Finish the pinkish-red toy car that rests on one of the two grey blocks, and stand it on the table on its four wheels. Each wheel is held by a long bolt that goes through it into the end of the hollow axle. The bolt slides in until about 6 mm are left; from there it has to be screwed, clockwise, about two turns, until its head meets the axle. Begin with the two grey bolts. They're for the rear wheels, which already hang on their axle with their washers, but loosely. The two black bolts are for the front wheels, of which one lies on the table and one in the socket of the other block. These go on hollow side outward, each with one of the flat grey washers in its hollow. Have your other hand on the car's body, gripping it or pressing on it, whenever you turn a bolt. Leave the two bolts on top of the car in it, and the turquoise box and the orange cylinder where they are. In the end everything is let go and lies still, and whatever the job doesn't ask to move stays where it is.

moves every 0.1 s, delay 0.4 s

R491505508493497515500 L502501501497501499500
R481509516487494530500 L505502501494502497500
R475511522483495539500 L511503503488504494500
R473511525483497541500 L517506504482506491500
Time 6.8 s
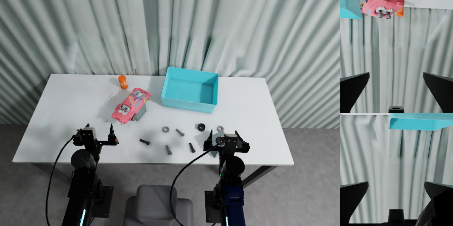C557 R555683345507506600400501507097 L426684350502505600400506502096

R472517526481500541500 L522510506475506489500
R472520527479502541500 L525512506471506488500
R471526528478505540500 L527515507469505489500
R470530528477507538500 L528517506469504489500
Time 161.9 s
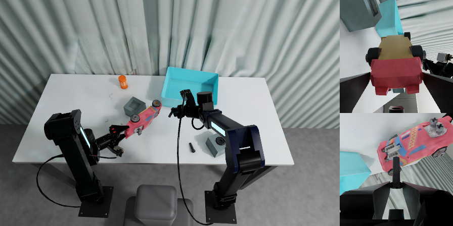C557 R503698382428552546431455443021 L448718362580516558523403495091

R497497503507497499490 L511502493500504500490
R498492502505498500490 L504500498
R498493502504499501490 L502501499
R498493502503499501490
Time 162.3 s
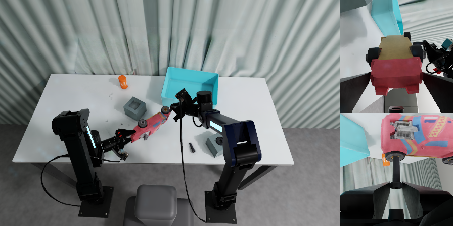C557 R501699387426547549439485422021 L456720357586516549523403492091

R498493502503499501490
R498494501
R499496501
R499498500
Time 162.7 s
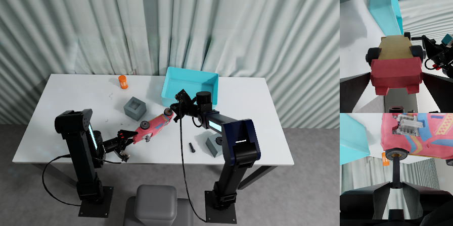C557 R501700387426546549440488421021 L458720356587516547522403492091

hold
hold
hold
hold
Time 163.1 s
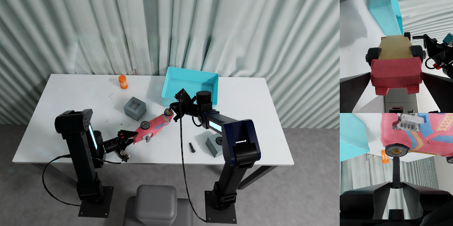C557 R501698387425544550440489421021 L458720356587516547522403492091

R499503500
R499507500498500501490
R499509500
R499511500
R498510500
R498510500
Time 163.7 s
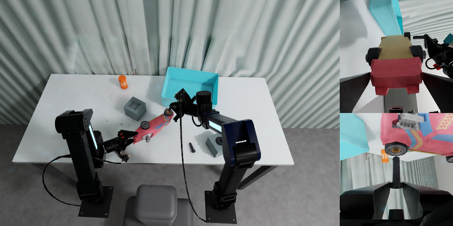C557 R500698387425544550441489420021 L458720356587516547522403492091

R498510501
R499510501
R499509501
R499510500
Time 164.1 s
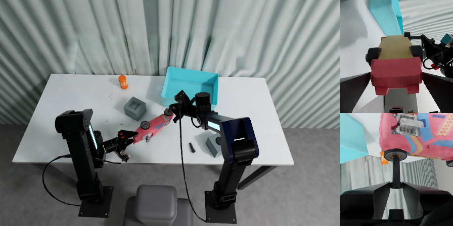C557 R500701387425544549441488420021 L458720356587516547522403492091

R499512500
R499514499 L501498499
R499510499
R499504500
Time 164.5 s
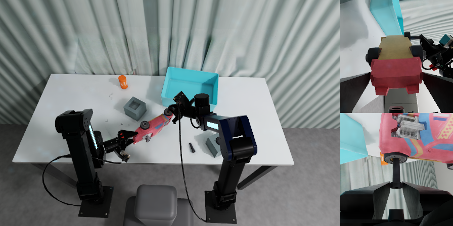C557 R499703388424543550441489420021 L458720356586517548523403493091

hold
R500502499
R500502499
R500502499
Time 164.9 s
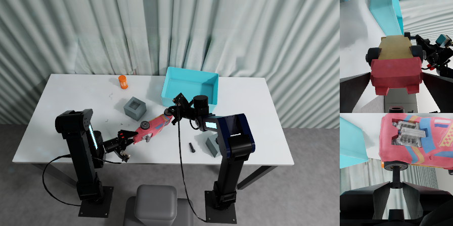C557 R499706388425544549441488420021 L458720356587516547522403492091

R500502500
R500502500
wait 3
R500500500500500500519
R500500500500500500519
R500500500500500500516
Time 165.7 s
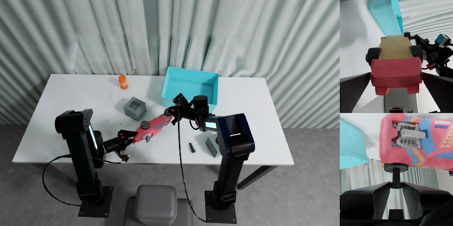C557 R499707388425544549441488420021 L458720356587516547522403492091

hold
hold
hold
hold
R500501500498495489500
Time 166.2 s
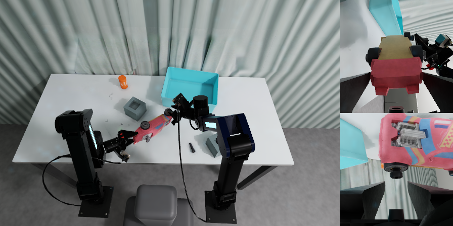C557 R499707388425544549441488420038 L458720356587516547522403492091

R500503500496491479500
R500505498495487472500
R502509495494486469500
R503512493492485469500
R504513492491485469500
R505512493490483470500
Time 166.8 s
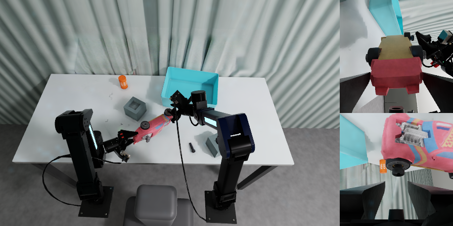C557 R498706389429556543445494417038 L458720356587516547522403492091

R505511493489482471500
R506511492488482472500
R506510491487482472500
R506508491491488481500
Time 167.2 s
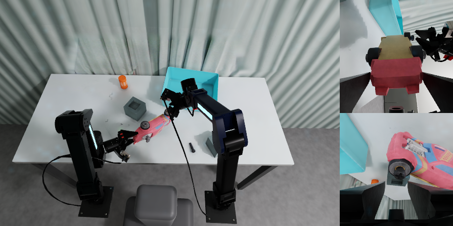C557 R497707389448581527461506408038 L458720356587516547522403492091

R506505490495494491500
R505502495498499497500
R503501498
R502500498
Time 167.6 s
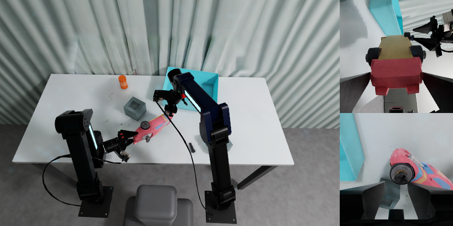C557 R496709389474596508484504401038 L458720356587516547522403492091

R502500498
hold
hold
hold
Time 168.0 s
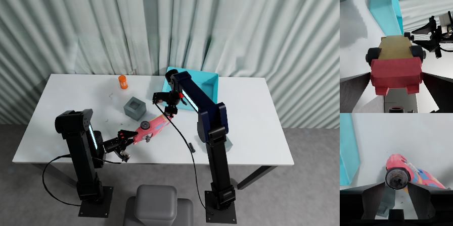C557 R497710388478597505487502401038 L458720356587516547522403492091

hold
R501500500500500500461
R501500500499500500461
R501501499499500500475
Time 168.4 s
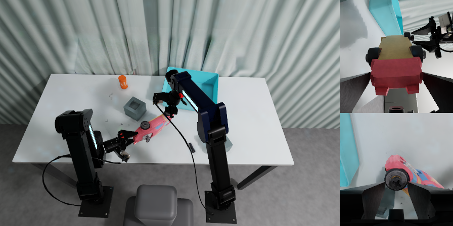C557 R498711388479598505487502401038 L458720356587516547522403492091

R500501499500499500482
R499503499500499500482
R499503500500500500482
R499503500494523502490
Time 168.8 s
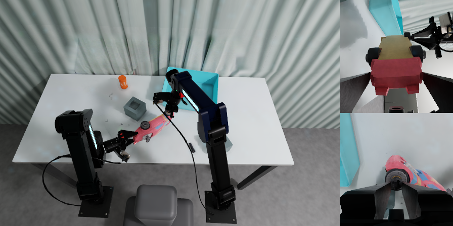C557 R498710388479598505486502401018 L458720356587516547522403492091

R499502500489546503490
R499503500485561504490
R499503500484565504490
R499503500484566504490
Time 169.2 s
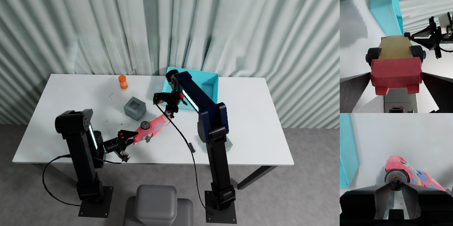C557 R498710387479598504484501401018 L458720356587516547522403492091

R499503500484566504490
R499503500484566504490
R499504500484566504490
R499504501484567504490
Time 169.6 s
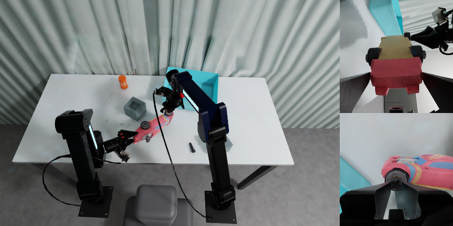C557 R499711387479598504425486436018 L458720356587516547522403492091

R499503501484567504490
R499503500484566504490
R499503500484566503490
R499502500484566503490
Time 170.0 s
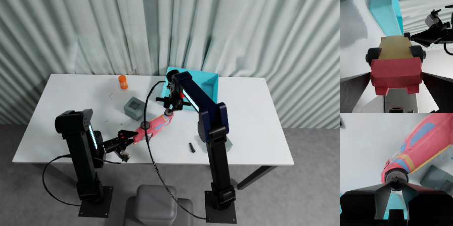C557 R499711387478597504405478523018 L458720356587516547522403492091

R500502500484566503490
R499502500484566503490
R500502499484566503490
R500502499484566503490
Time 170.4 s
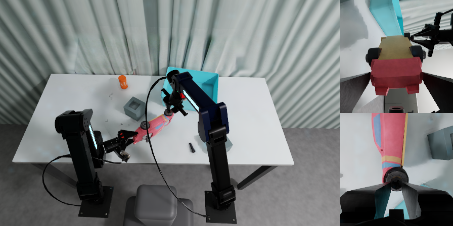C557 R498711386477597504445484582018 L458720356586516548523403493091

R500502499484566503490
R500502499484566503490
R500502499484566503490
R500502499489544502490
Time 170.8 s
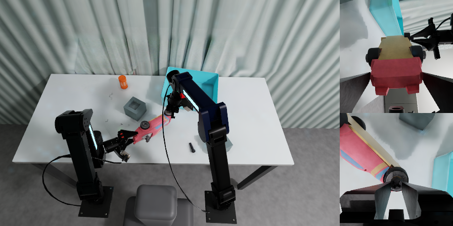C557 R498711386476597504521501598018 L458720356586516548523403492091

R500502500495521500490
R500502500498506499490
hold
R500503499
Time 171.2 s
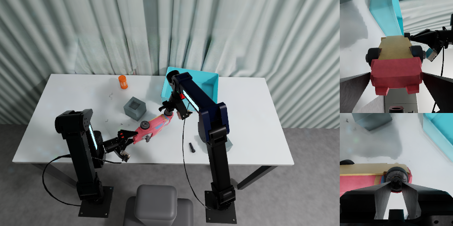C557 R497711387476597505582517554018 L458720356586516548523403492091

R500503499
R500503499
R500502500
hold
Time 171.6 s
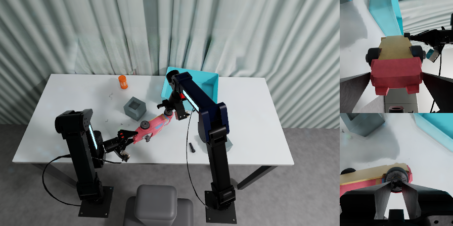C557 R497711387477597505588519544018 L458720356586516548523403492091

R500500500500500500522
R501499500500500500521
R501498500500500500518
R501498499 L498502503
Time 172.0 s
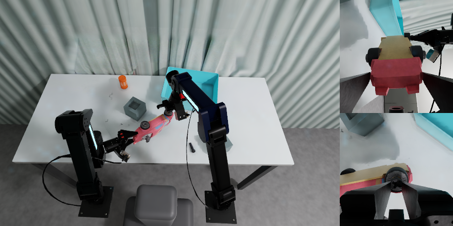C557 R497711387477597504588519544018 L458720356586517548523403493091

R502498500511457497500 L498502503
R502498500521414495500 L498502503
R502498500527386494500 L498501502
R502498500529379493500 L499501501
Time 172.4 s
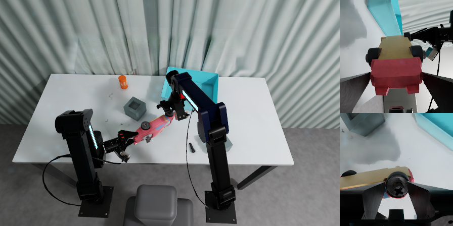C557 R496711387477597504588519544038 L459720355588515546521403492091

R503499500529377493500 L499501501
R503499499529377493500
R502499500530376493500
R502498501530376493500
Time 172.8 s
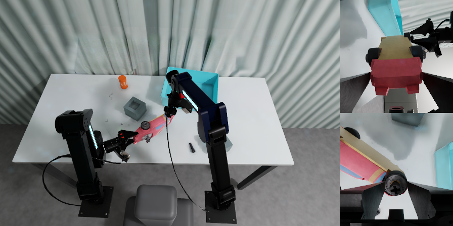C557 R497711386476597504510498599039 L459720356587516547522403492091

R501498501530376494500
R501498501530375494500
R500498501530375494500
R500498501530375494500
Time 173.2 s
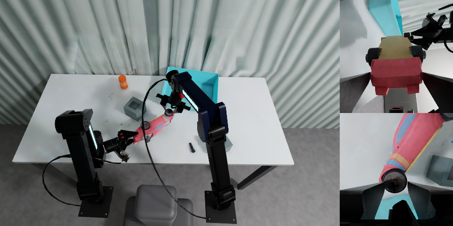C557 R498712386478597503403477513039 L458720356587516547522403492091

R499498501530376494500
R499497501530376495500
R498495502530376495500
R498495501529376495500
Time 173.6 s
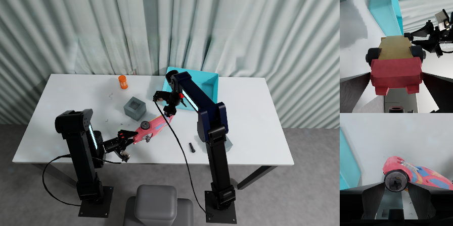C557 R498712387479598503485500401039 L458720356587516547522403492091

R499496500519419497500
R500496499509462499500
R500497499502490500500
R500496499501497501500
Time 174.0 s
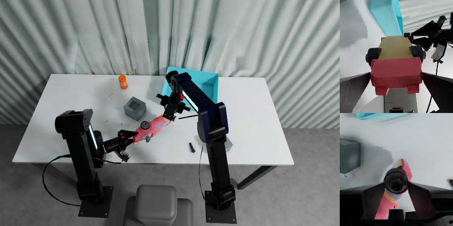C557 R497712387478597505598522503039 L458720356587516547522403492091

R500496499
R500497499
R500497500
hold
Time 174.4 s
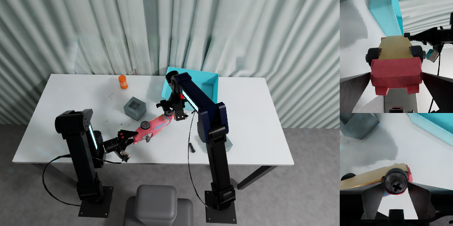C557 R497712387478597505592519535039 L458720356587516547522403492091

hold
hold
hold
hold
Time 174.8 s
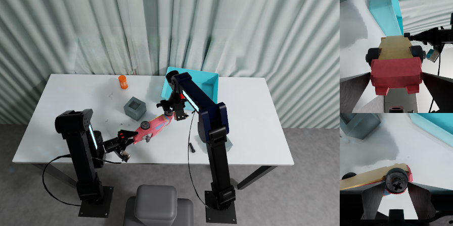C557 R497711387477597505591520536039 L458720356587516547522403492091

hold
R501499499500500500461
R501499499500500500461
R501499499500500500475
R501500499500500500482
R500501499500500500482
R500503500500500500482
R500503500494523501490
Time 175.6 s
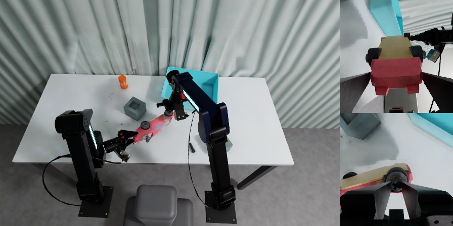C557 R497710387477597505591520536018 L458720356587516547522403492091

R499503500489546503490
R499503500485561503490
R499503500484565504490
R499503499484566504490
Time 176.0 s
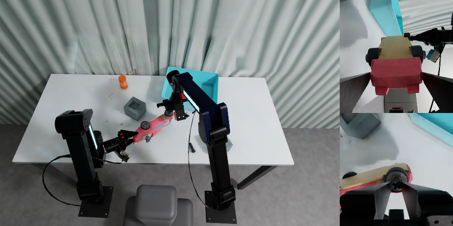C557 R497711386477597505592520533018 L458720356587516547522403492091

R499503499484566504490
R498502500484566504490
R498502500484566504490
R498502500484566504490
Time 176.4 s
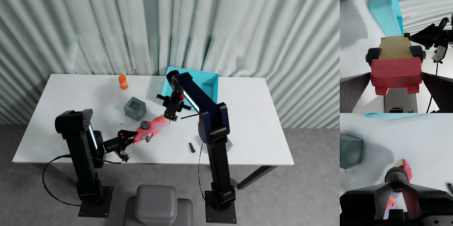C557 R498711387477597506590523463018 L458720356587516547523403492091

R498502500484566504490
R498502500484566504490
R498502501484566504490
R497502501484566504490
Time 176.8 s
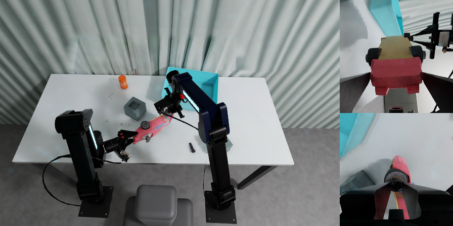C557 R498711387478597505534513407018 L458720356587516547523403492091

R497502501485567504490
R498502501485567504490
R498502501485566504490
R498501502485566504490
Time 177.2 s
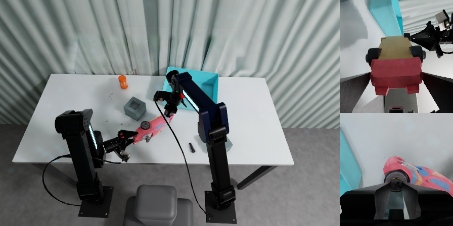C557 R499711387479598504447492416018 L458720356587516547523403492091

R498502502485566504490
R498502502485566504490
R499502502485566504490
R499502502485566504490
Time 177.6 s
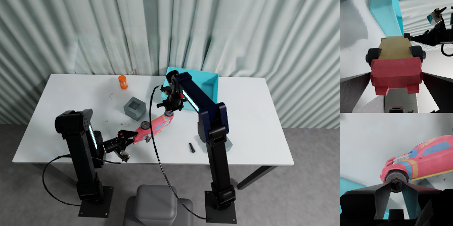C557 R499712386479598503406480473018 L458720356587516547523403492091

R499502502485566504490
R499502502485566503490
R499501502485566503490
R499501502485566503490
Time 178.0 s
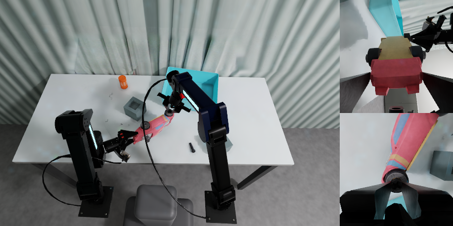C557 R499712386477597502423481561018 L458720356587516547522403492091

R499501502485566503490
R499501501485567503490
R500501501485567503490
R499501501485566503490
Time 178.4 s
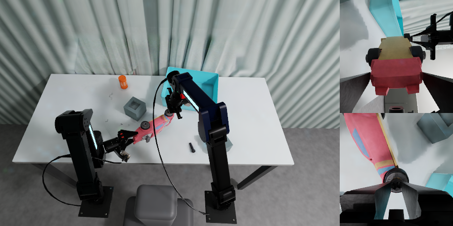C557 R498712386477597503482493598018 L458720356586516548523403492091

R499501501485566503490
R499501500490543502490
R499501500495520501490
R499501500499505500490
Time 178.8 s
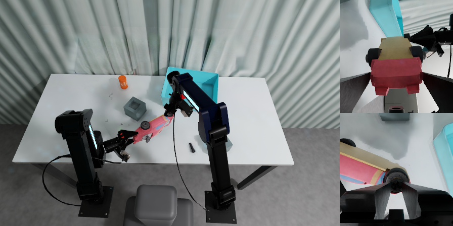C557 R498712386476597504558511580018 L458720356586516548523403492091

hold
hold
hold
R499500500500501500521
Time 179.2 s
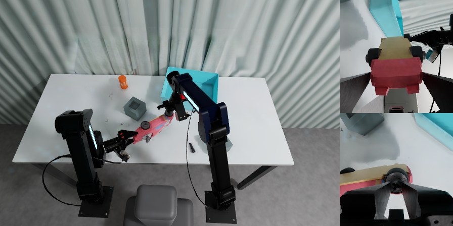C557 R497712386477597505588519544018 L458720356586516548523403492091

R499499500500500500521
R500498500500500500518
R501498501
R501498500510457497500 L499501501
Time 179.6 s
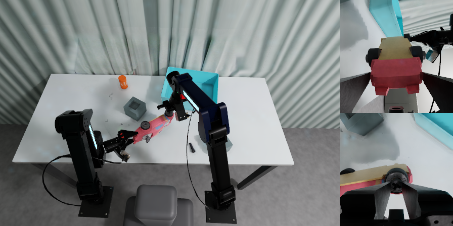C557 R497712386477597505588519543019 L458720356586516547523403492091

R502499500521414495500 L499501501
R502500500527386493500 L499501501
R502500501529379493500 L499501502
R502500501530377493500 L499501501
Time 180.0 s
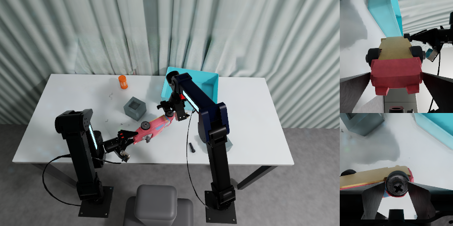C557 R497711386477597505585518549038 L458720356587516546522403492091

R503502501530377492500
R503502501530377492500
R503501502530377492500
R502501503531376493500
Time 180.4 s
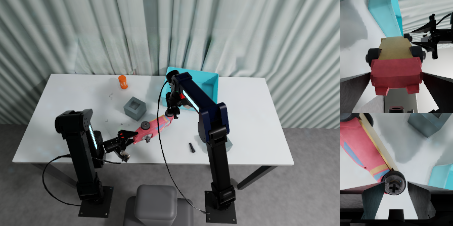C557 R497711385476597504456486589039 L458720356587516547522403492091

R502501503531376493500
R501500503531376493500
R500500503531376494500
R499499504531375494500
